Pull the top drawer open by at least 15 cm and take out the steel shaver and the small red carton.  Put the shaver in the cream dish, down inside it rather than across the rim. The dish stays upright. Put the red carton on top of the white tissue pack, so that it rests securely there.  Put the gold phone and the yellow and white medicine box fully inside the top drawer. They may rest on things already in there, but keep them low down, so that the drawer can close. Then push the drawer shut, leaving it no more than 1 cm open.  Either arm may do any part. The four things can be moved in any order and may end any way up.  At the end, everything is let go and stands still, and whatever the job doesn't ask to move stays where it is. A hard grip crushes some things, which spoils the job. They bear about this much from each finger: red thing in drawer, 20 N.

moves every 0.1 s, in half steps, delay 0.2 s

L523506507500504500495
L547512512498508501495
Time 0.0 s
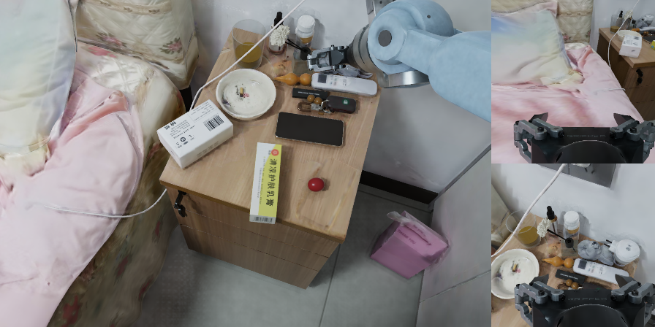C563 R545662385491583556599500515104e598567272 L354665293543559568586497449104e372634167

L566518517499510503488e497478495
L572518520499512503490e495472496
L576524516497514502493
L553516511498510501500
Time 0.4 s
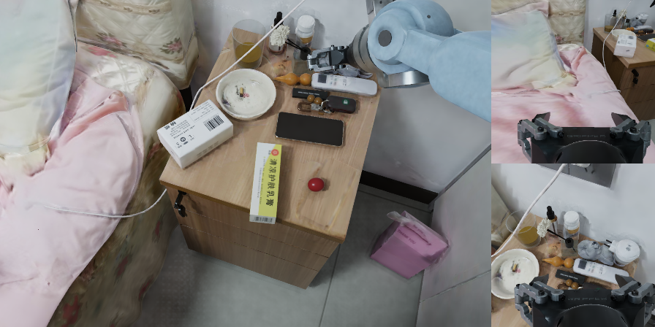C563 R545662385491583556599500515104e598567272 L364668296546560566583498444093e372632167

L551514512498508501491
L558516517499510503492e491484505
L576518518499514503494e487482510
L554518510498510501500
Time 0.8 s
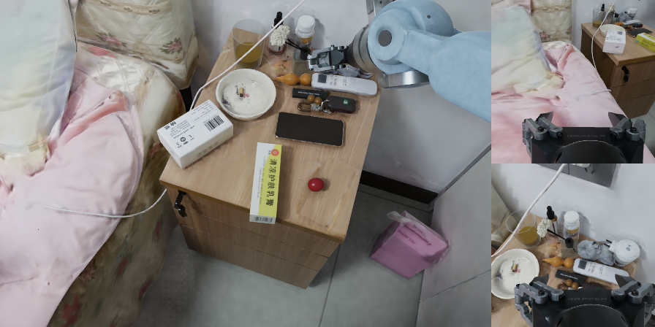C563 R545662385491583556599500515104e598567272 L374671299549561562580498439087e371630167

L555516512498508501491
L561518518499510503491
L577518517498514501493
L554512513500508500500
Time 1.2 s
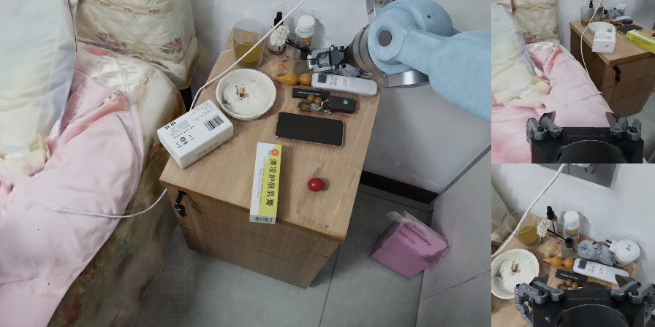C563 R545662385491583556599500515104e598567272 L387675302552562558575499433077e369628170

L554512513500508500491
L561516518499510503491e482482524
L576518518499514503493e476476535
L553516508498510501500
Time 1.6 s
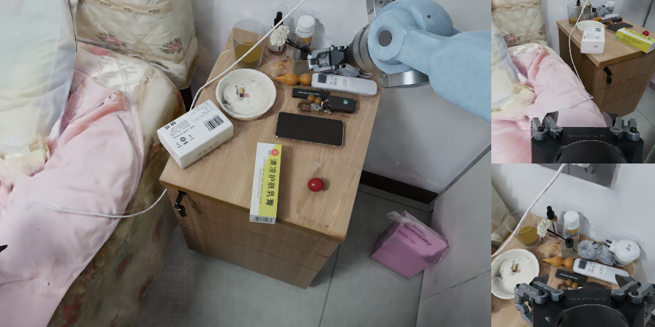C563 R545662385491583556599500515104e598567272 L398678306555563555570500429068e366627174

L553518508498508501491
L562518515498510501491
L576518516498514501493
L551514512499508503500
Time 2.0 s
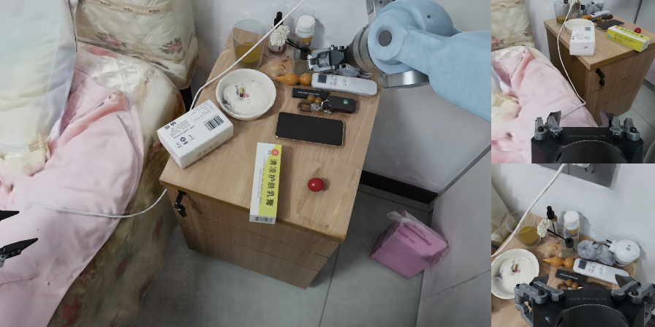C563 R545662385491583556599500515104e598567272 L410681309558564550565500424060e362624180

L553514511498508501491
L562516515498510501491
L572518516499514503493
L553514511499510503500
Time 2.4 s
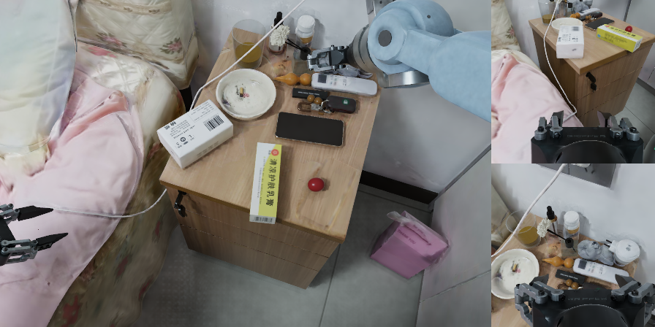C563 R545662385491583556599500515104e598567272 L422684312561565546560500420051e358621189

L553514511498508501491
L554514513498508501492
L554514510498510501494
L543510510501508502500
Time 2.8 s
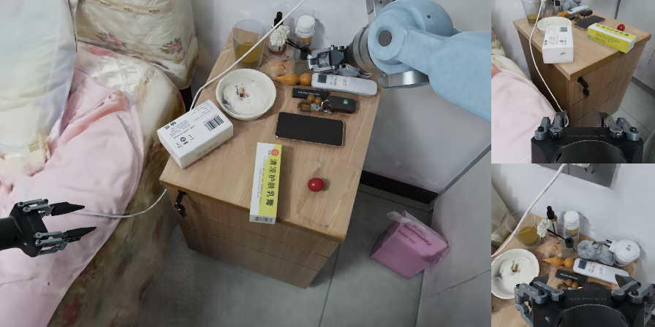C563 R545662385491583556599500515104e598567272 L431687315562566542556500417045e355618198

L532510507501506502500
L526508505498504501495
L523508503498504501495
L518508503
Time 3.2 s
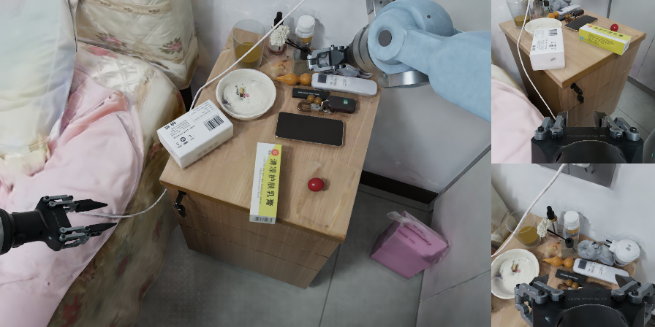C563 R545662385491583556599500515104e598567272 L440689317564567539551500414041e354614208

L513506502
L513506502500502500500
L514504501
L512506500498502501500
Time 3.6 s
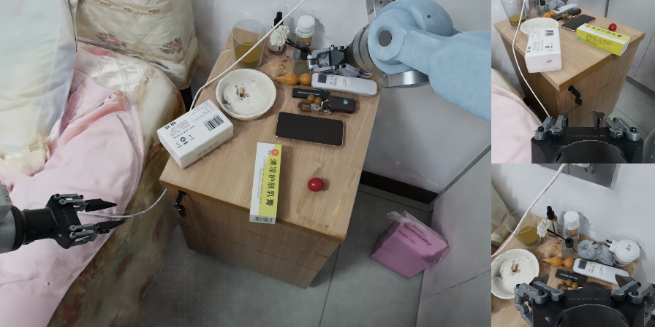C563 R545662385491583556599500515104e598567272 L443690318564567538550501413037e353613213

L512506500
L508504502500502500500
L504504500
hold
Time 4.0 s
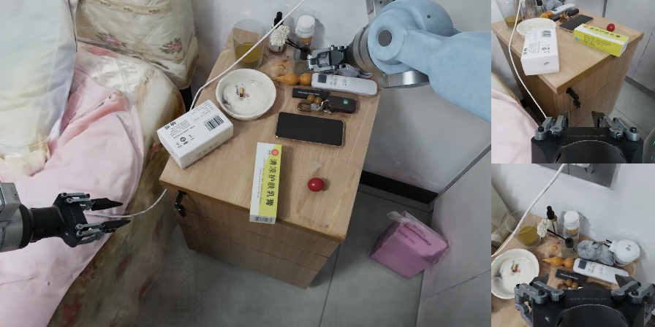C563 R545662385491583556599500515104e598567272 L445690318564567537549501413037e353612215

hold
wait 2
R494514490497494499500 L504506502495494503500
R488528479496488498500 L508510507492490507500
R483548463494482497500 L517510506491488508500
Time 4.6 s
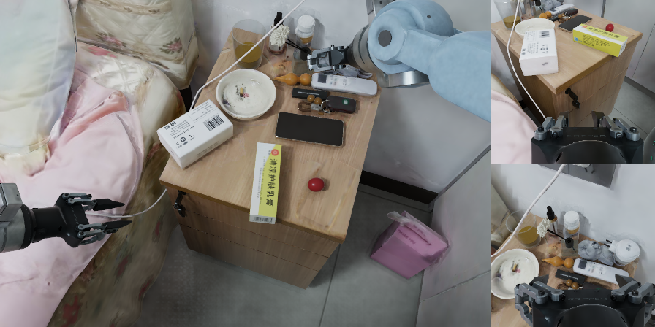C563 R544662385491583556599500516104e598567272 L445691318564568537550500413037e353612216

R480560454491478496500e489492504 L520508507489486509500
R480560454489480497500e481484507 L519508505489486509500
R486542469490474492500 L523512507488484512500
R488530479489468490500 L525516511485480514500
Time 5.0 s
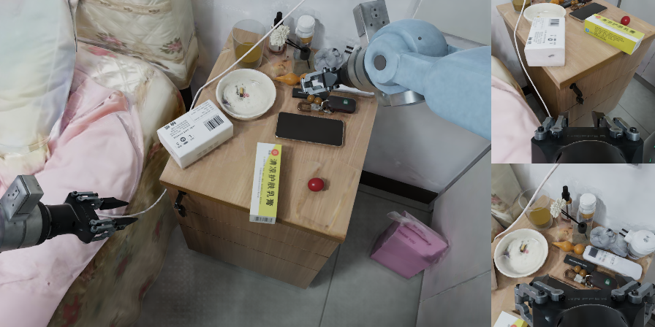C563 R540671378486585550596499529104e598567273 L447694320556574538559497419037e354609223

R495524487488468488500e459478517 L528516509483480515500
R498518492488468488500e447470520 L527518510483478515500
R502508496489466485500 L527518510483478515500e535452600
R506508499490468487500 L527518510484480516500e546442603
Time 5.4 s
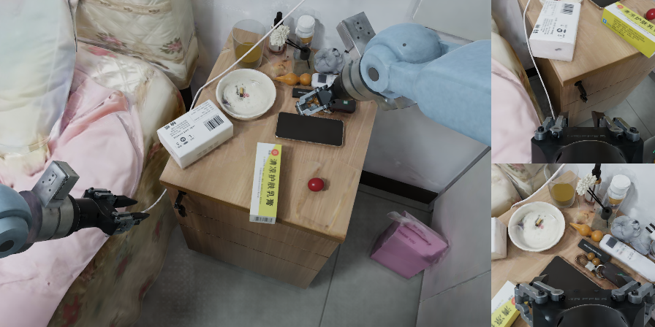C563 R537677373481590539586496550104e592564275 L451697323542583537572494431037e357604238

R502512499490468487494e441480523 L519516517487478517500
R502516496488468488494e425476526 L520516518486478515500
R503508501489466485494 L522516517483478515500e573444594
R508506502492468486500 L523516519483478515500e584440592
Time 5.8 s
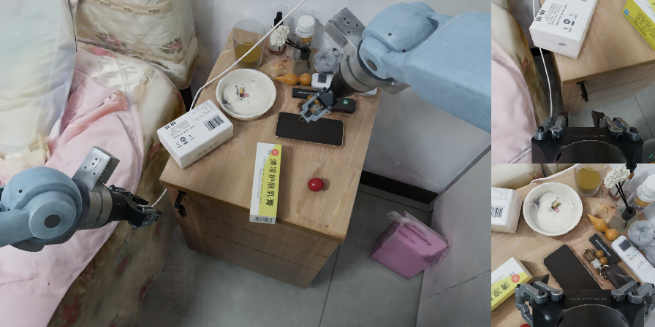C563 R536680371480595525568495573099e581561280 L456702324525592530584494447037e368594260

R500510500491466489500 L513514522487478517500
R501512497488466488500e439504526 L510516522487476517500
R500512500490468487500e439506526 L518522522488482512500
R503510501490466487500 L523526528492488507500e564492550
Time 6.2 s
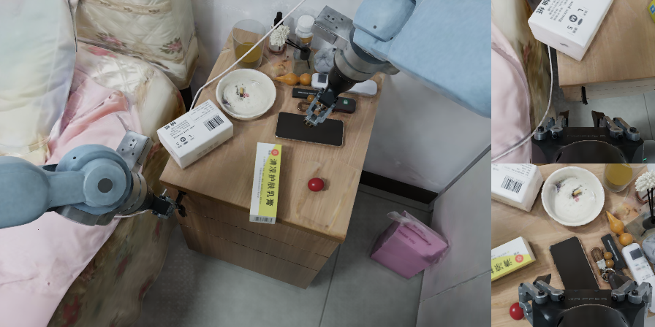C563 R536682369484598513547496588097e570561285 L460706326511597521593498463037e382587276

R502512499489470490495 L516532528498494504500e547500537
R501510502491472489495 L511532526
R498508501495478491500 L503528517
R498506501496484493500e506520510 L504518511
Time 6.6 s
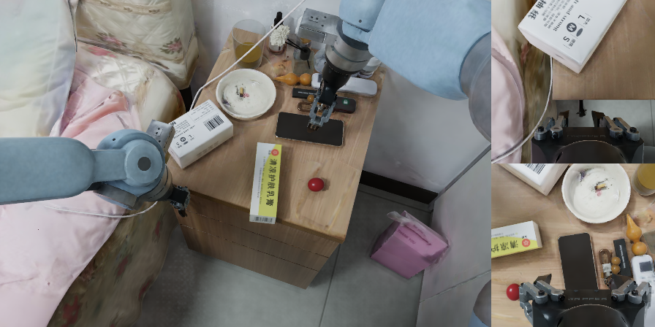C563 R536684369489599504528499596095e563563289 L464710331507598519594500467037e392586284

R502504499498492497500e516516507 L503508505500500500462
R494502501 L501502502500500500462
L500500500500500500473
L498500501500500500492
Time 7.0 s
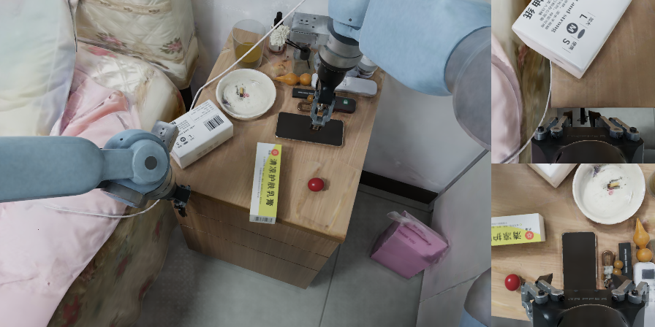C563 R536685369493600501518500598093e561565291 L465714333507598519594500467008e394588286

L497500502500500500494
L497500502500500500494
L497500502500500500494
L491500484
L486500469
L477500444
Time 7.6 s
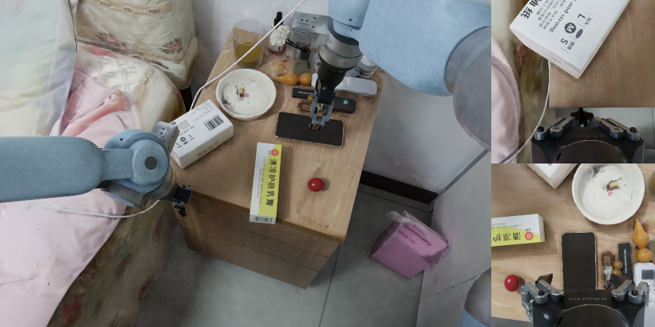C563 R536685369493600501518500598093e562565291 L465714332507598519594499467007e393588286

Re520510502 L473500430
Re522512501 L473500430
L472500433
L472500428
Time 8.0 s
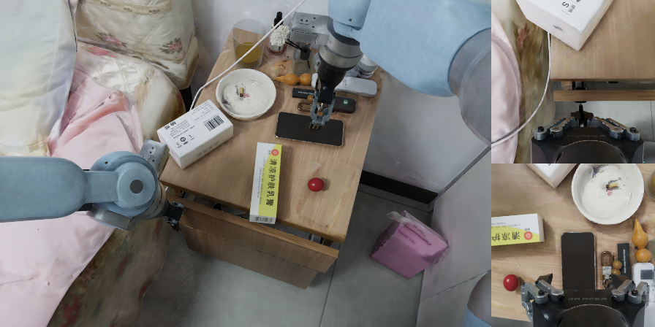C563 R536685369492600501518500598093e563566291 L461714321508598519594499467007e387587281

L470500425
L478500446
Re517510502 L478500446
Re519510501 L474500439
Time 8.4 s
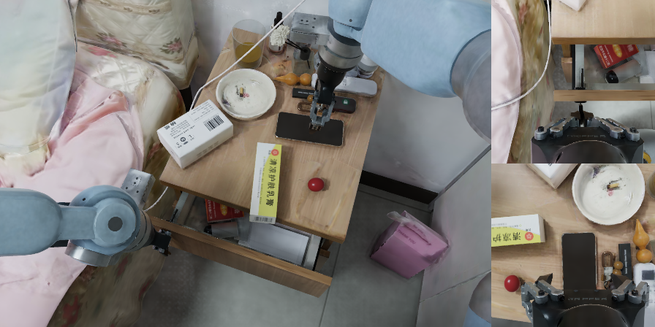C563 R536685369493600501518500598093e564567291 L457714308508598519594499467007e380587275

L469500423
L477500444
L475500445
L474500439
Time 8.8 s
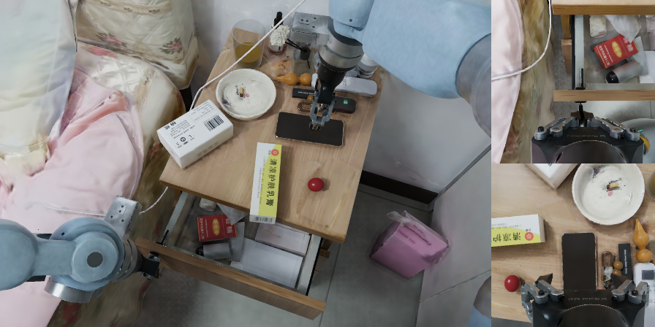C563 R536685369493600501518500598093e566567291 L453714296508598519594499467007e374588268

L471500434
L475500445
L478500455
L485500474499498503525
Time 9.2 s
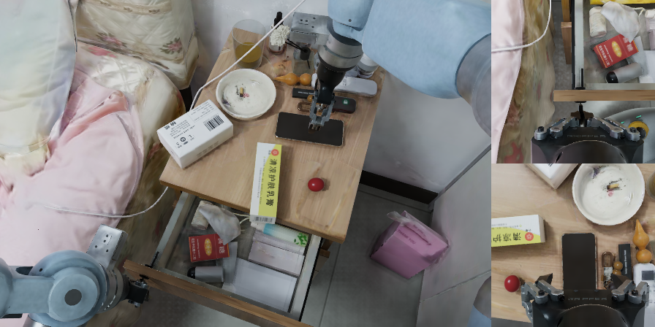C563 R536685369493600501518500598093e566568291 L449714285508598519594498467007e369590262

L490500492499498503525
L496500500501498502520
L503498498500500500506
L506498494
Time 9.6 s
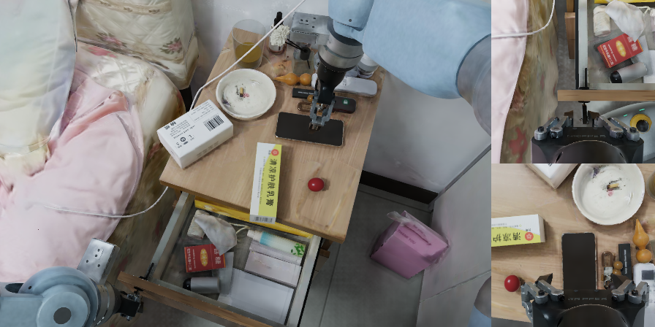C563 R536685369493600501518500598093e566568291 L446714283506598519595500468027e368590259

L505498497
L504498500
L504476500
L503454498
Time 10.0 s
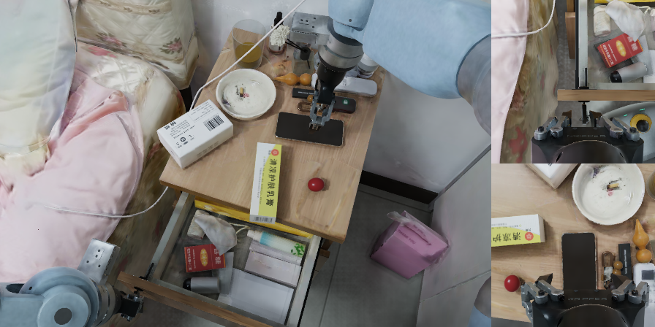C563 R536685369493600501518500598093e566568291 L447713282506598519595500468030e368589259

Re510508501 L523442512500502500519
Re510508501 L542444520497502499519
L532464523500504500514
L538490529500504500528
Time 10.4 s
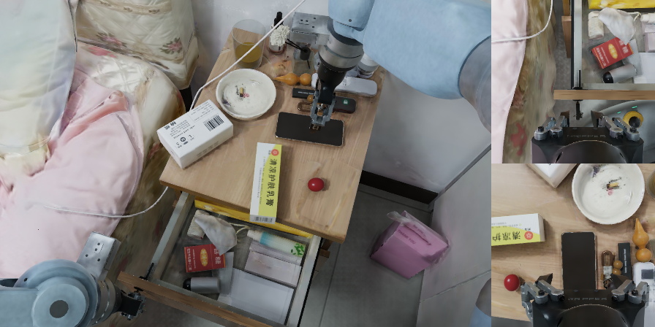C563 R536685369493600501518500598093e567568291 L451704282507599515594499467045e370585260

L555508526495502499525
L565512532495504499517
L558512528493504500526
L549512525495502499523e542518552
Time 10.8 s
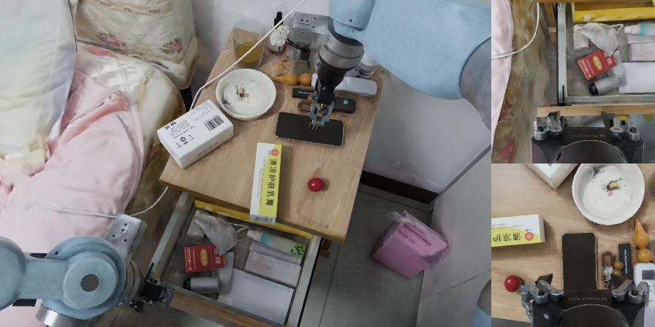C563 R536685369493600501518500598093e568568291 L461703287508599513593498464071e379582270

L541510522497502499517e529524538
L531508514496500500505
L526506513
L515504510
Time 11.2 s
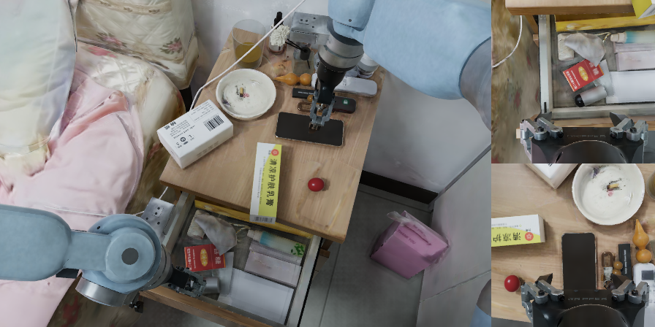C563 R536685369493600501518500598093e568568291 L470705290508599509593496463093e387584279

L513504506498502501510e503522512
L513504506498502501510e500526512
L513504506497500499508
L510504506
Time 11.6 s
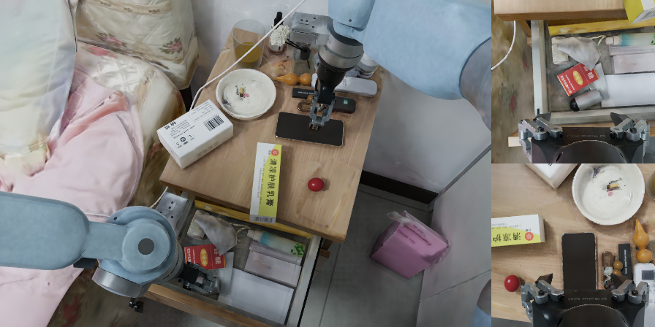C563 R536685369493600501518500598093e568568291 L473706292508599508592496462100e389585282

L510504506
L512504505e501522509
L509504504e497526506
L505504501
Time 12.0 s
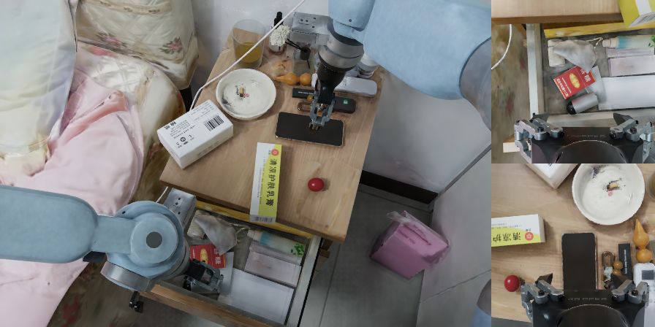C563 R536685369493600501518500598093e568568291 L475706293508599508592496462102e390588284

hold
hold
hold
L507494500500504500500
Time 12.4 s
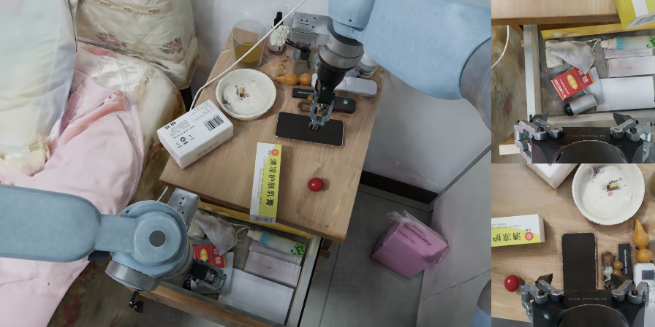C563 R536685369493600501518500598093e568568291 L476707293508599507592495462102e391590285

L513488499502508499500
L527476496506516499500
L539468491511522498500
L528478493510544501500e513494506
L507492496508564507500e505492501
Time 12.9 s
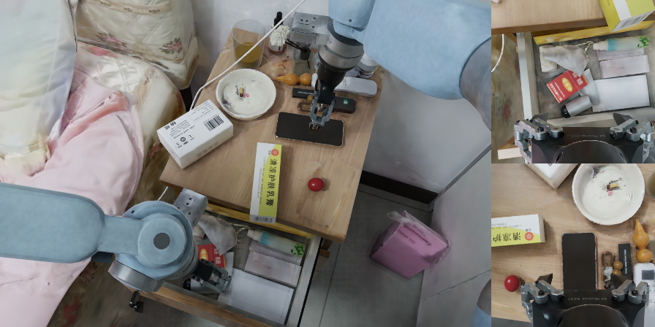C563 R536685369493600501518500598093e568568291 L481703292510599510588496453102e392589286

L500500496508584509500
L498500497510600513500
L499500494510602513500e605338481
L481498504516610519500e605350473
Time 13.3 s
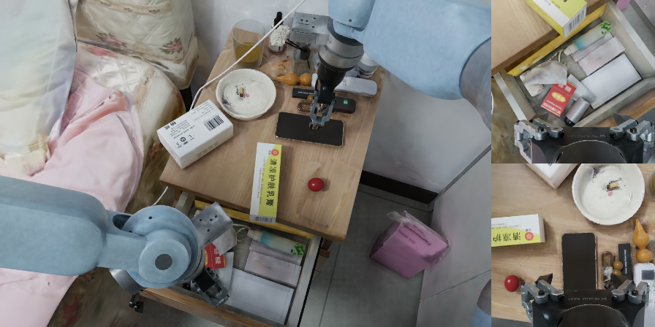C563 R536685369493600501518500598093e568568291 L484702292513599511548503412102e398582285

L474500503514614520500e577400473
L480500498514618520500e571424475
L485500497514622520500e574432475
L485500497514622520500e566444478
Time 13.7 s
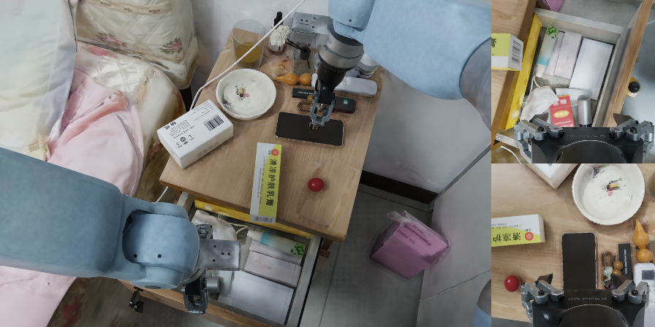C563 R536685369493600501518500598093e568568291 L485701294513598512477515404102e412562282

L485502497514618520500e545462483
L488502500513610518500
L493500500510592513500
L492498502509580511500e489504502
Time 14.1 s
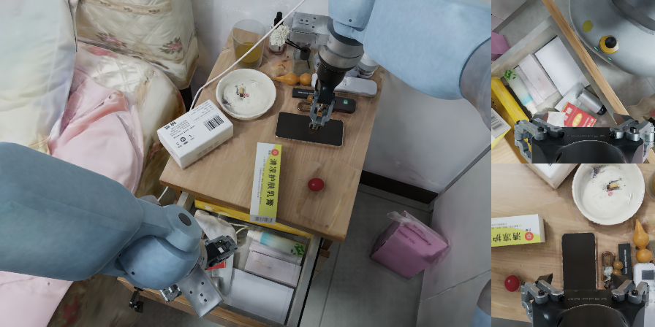C563 R536685369493600501518500598093e568568291 L485701293512599512411516458102e421554279

L492500502508558509500e465522511
L502502496502540503500
L501502495499522503500
Le490508503
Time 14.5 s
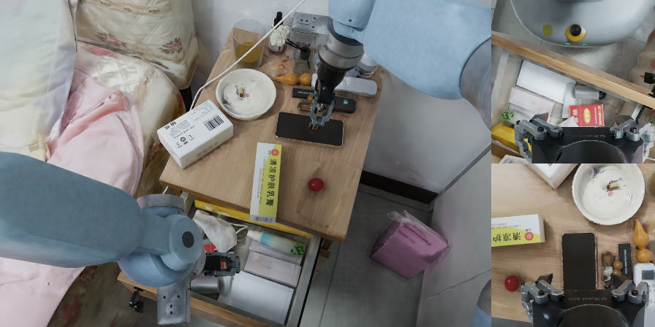C563 R536685369493600501518500598093e568568291 L484701292511599512401511504102e421554279

Le488508503
hold
hold
hold
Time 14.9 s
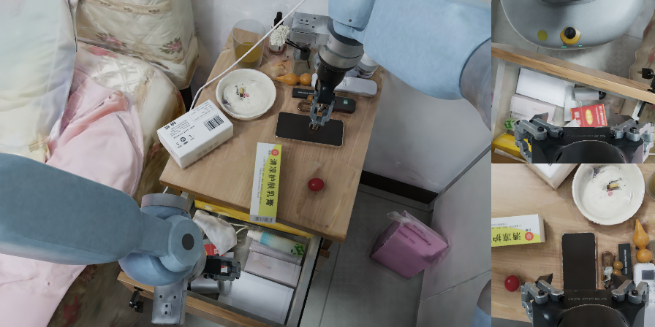C563 R536685369493600501518500598093e568569291 L484701292511599511401510506102e421555280

hold
R502504499499500503500 L497514502493500504500
R503510498500500504500 L497530502485500506500
R508524498502498511491 L494550506475500512500e499570554
R505532497502496515491 L491564508468500516500e497596567
R506540494500496512490 L500570512464500514500
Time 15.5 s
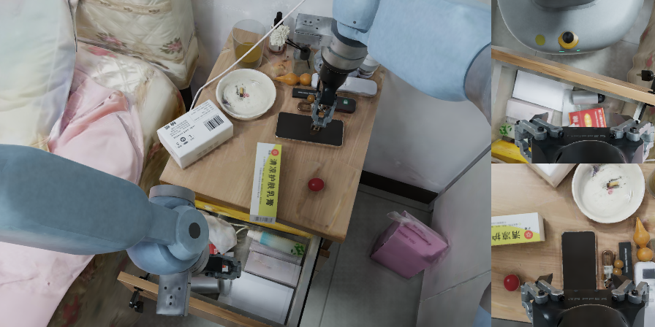C563 R536687369489599502518500598090e570570291 L482707292505600501400505506102e423561285

R500538496501498509495 L500570512465500516500
R495532499 L497566511473500513500e513606550
R496528500 L495564507478500510500e494612541
R491522501 L501558495486498504500
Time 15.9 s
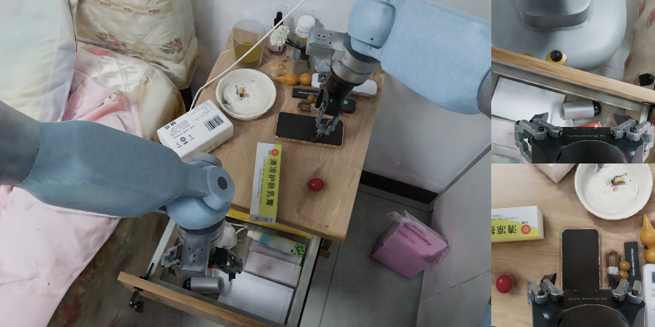C563 R538694368483599502517501599081e574574292 L481720293493597478400494507102e426578296

R492518502 L502552492
R492510502 L500536488e475556508
R495506503 L497526490e465556504
R495502503500498500460 L505512493499498498460
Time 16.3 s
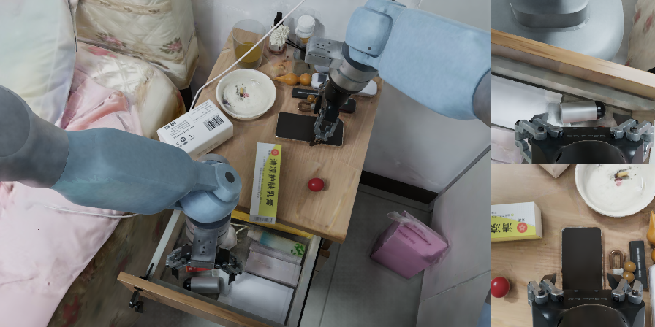C563 R537698368483598501517502599081e575576293 L481730292491596472401493507102e425591300

R495502503500498500460 L504504495499500498460
R497500502500498500460 L502500499500500500460
R497500502501498502460 L501500497500500500460
R497500502500500500460 L501500497500500500460
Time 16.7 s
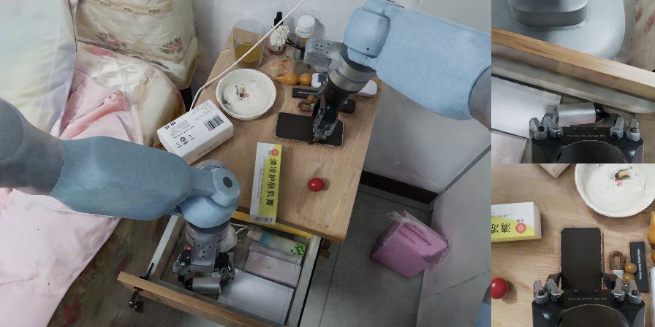C563 R537698368483598501516502599069e574577293 L481732291492596472400493507076e422597301

R498500501500500500460 L501500497500500500460
R499484498 L502482503
R501466497 L503464510
R496434481503504501490 L501436530508502498490e466472485
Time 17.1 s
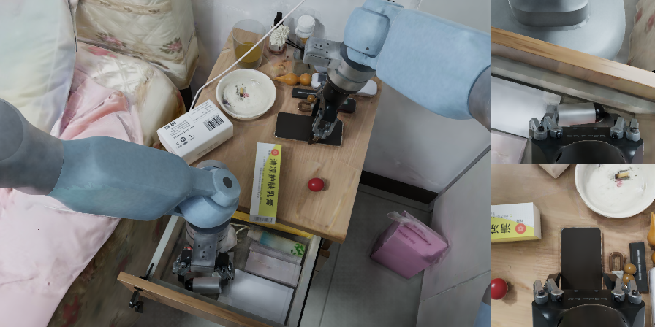C563 R537698368482598501516502599069e575575292 L481731291491596472400493507076e420596300

R493416465505508501490 L498418545517502497490e453462479
R482432446506510503490 L497426546523504496490
R476458435505512504490 L495442542526506497490
R475472426502512503490 L491452536524504498490
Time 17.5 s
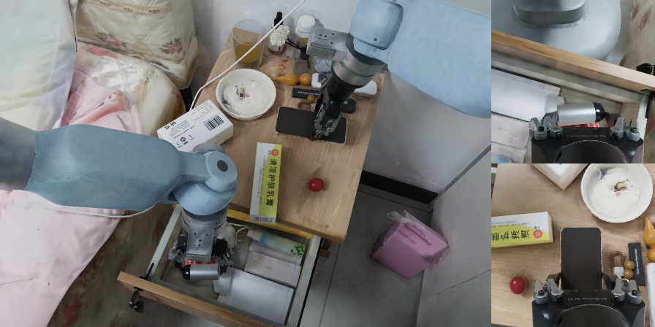C563 R535685362482598505521499598069e578567286 L480718299492598482400494507076e415590297

R483480452503506501490e503458466 L497468523515502498490
R483478455504506502490e493454465 L495466524517504497490e472484484
R485474446505510501490 L491460533523504496490e466480478
R483470431505514501490 L492450537526504497490
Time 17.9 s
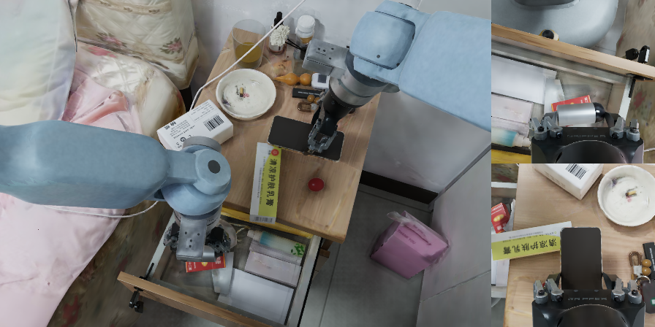C563 R531681351480598508528497596069e583558277 L478711305493600496401493509076e410583293

R486482453503508501490e488458463 L496468521515504498490
R482480453501506502490e473450462 L498468524515504498490
R488474447504510500490 L495460535521502497490
R484470433505512501490 L495452542526504497490
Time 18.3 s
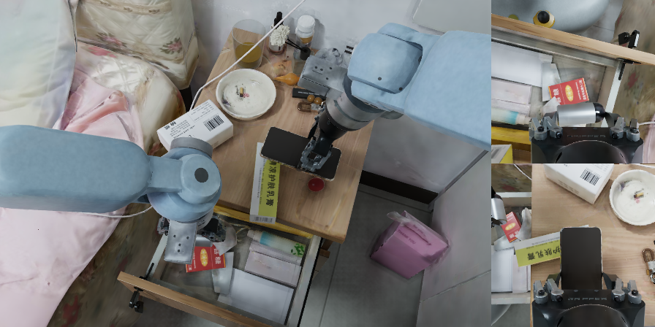C563 R528677342480597512535496594069e583551269 L477704311495599508401494511076e406579290

R489482453504508502490e477458456 L498468524517504497490
R484484454504508502490e459452457 L499468526514502496490
R488484444506512499490 L500460539517502497490
R479482429505512501490 L499452549521502497490
